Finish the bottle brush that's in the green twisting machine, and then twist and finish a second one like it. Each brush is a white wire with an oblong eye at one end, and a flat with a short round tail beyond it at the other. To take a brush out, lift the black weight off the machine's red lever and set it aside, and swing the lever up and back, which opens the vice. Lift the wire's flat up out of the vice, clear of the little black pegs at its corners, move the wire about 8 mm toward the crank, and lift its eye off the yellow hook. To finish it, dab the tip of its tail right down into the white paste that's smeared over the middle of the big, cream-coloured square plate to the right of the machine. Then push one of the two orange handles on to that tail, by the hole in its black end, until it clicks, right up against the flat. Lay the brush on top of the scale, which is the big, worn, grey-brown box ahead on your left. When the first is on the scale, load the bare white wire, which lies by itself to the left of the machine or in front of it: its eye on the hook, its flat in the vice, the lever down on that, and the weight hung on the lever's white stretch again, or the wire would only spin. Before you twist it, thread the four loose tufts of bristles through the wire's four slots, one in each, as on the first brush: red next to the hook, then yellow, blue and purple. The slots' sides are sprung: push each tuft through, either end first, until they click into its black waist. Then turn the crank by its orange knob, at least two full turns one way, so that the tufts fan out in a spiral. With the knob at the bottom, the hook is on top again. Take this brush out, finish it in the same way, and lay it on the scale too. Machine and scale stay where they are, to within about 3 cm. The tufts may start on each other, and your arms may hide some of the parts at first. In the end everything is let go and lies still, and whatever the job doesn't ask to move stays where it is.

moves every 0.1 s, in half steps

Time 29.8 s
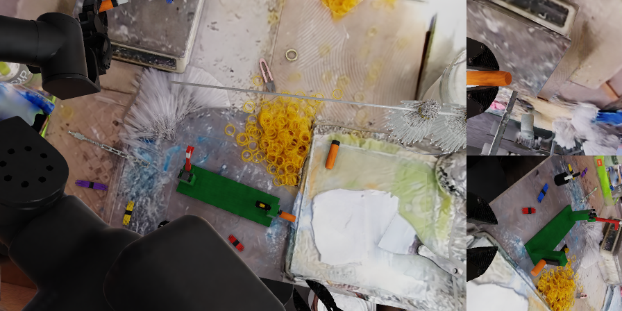C581 R540782219452558566581500559029e557679129 L419754380490558581478420556020e385647312

L413546559529482493490
L435556545520488495490
L463556525511492498490
L478554512506496500490
L493544504
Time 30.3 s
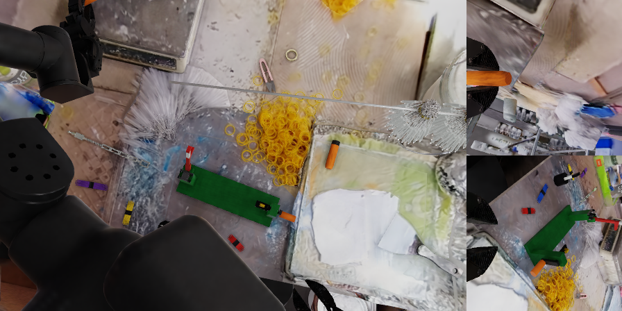C581 R540782219452557566581500559029e557679129 L408767388485548587471414542020e391657315

L494532503e511532498
L497518503e503522494
L500512500
L500504500
hold
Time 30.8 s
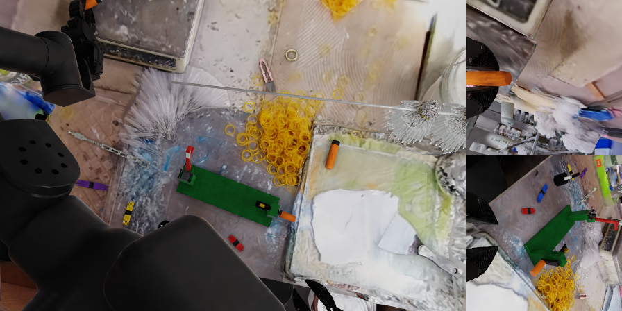C581 R539782219452557566581500559029e557679129 L407771388485548587471414542020e393660315

L503498503
L503498503
L503500503
hold
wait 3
L500500500500500500514
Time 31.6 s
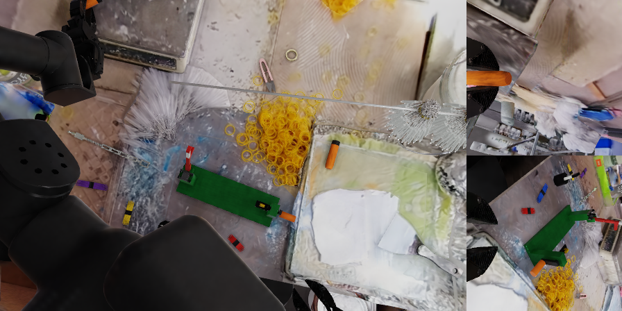C581 R539782219452557566581500559029e557679129 L407771388485547587471414542020e393661315

L500500500500500500511
L500500500500500500509
hold
hold
hold
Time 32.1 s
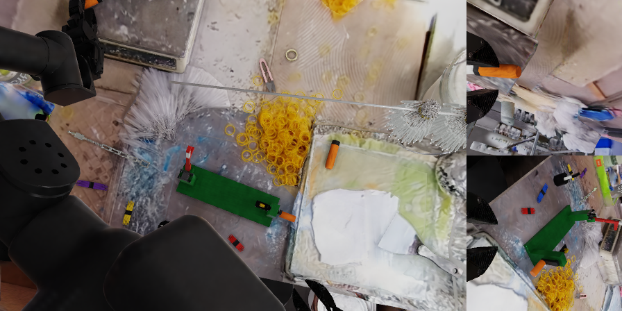C581 R539782219452557566581500559029e557679129 L407771388485547587471414542030e393660315

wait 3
L500494494
L502488487
L504476475500498497500
L506468465499496493500
L507466445493488480500
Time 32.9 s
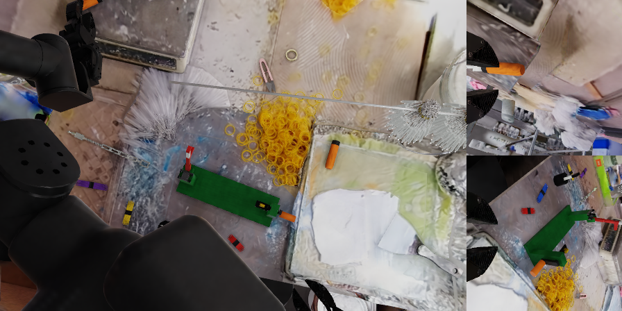C581 R539782219452557566581500559029e557679129 L408766382485549586466416542030e389655313

L506466430490482468500
L504478415485472454500
L498492402479462444500
L494504398476456441500
L493510396476452441500
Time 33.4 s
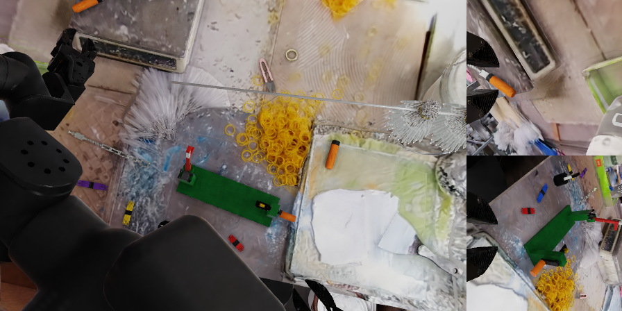C581 R539782219452557566581500559029e557679129 L409763360487568572421449534030e381643308

L493518396475446445500
L491524395474444448500
L497532398476442452500
L492538399474438456500
L498546405472436458500
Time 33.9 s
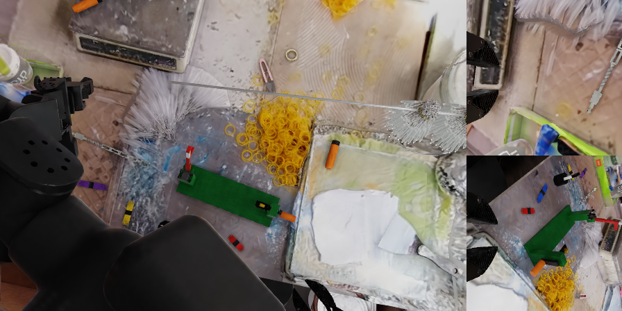C581 R539782219452557566581500559029e557679129 L406771335490588547401495488030e378640305

L500552411471436462500
L504558421472432466500
L506564430473432470500
L509572441473430476500
L505578452473428479500
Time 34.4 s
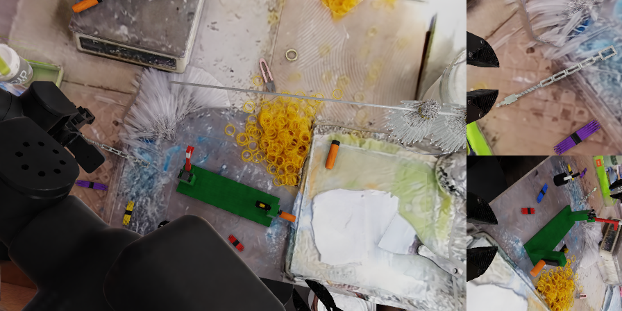C581 R539782219452557566581500559029e557679129 L406789314495599516430508429030e381647308

L509572471477438483500
L503566479479446489500
L501546489486462494500
L499532496492476497500
L497516497496488498500
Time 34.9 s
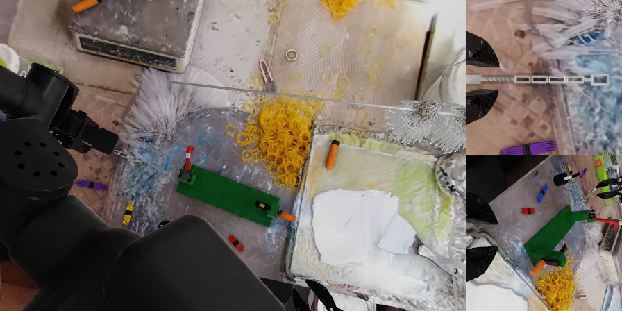C581 R539782219452557566581500559029e557679129 L406801309500600500461500408030e387655311

L501504501
hold
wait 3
L501506499
L501512499
L499516499
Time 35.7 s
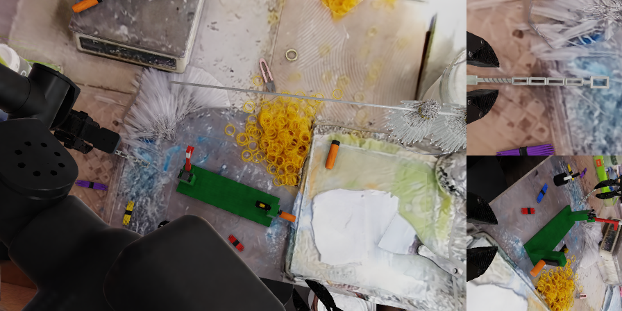C581 R539782219452557566581500559029e557679129 L407803309500600500462500407030e388656312

L496516498
L494516497
L496516496
L496510498
L496506498
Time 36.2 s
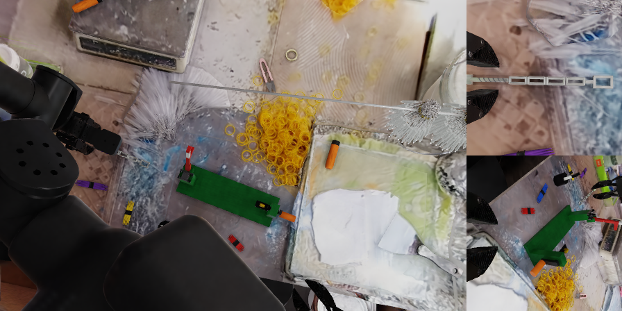C581 R539782219452557566581500559029e557679129 L407806309500600500462500407030e389659313

L496506498
L497506497
L497504497
L497504497
L499504499
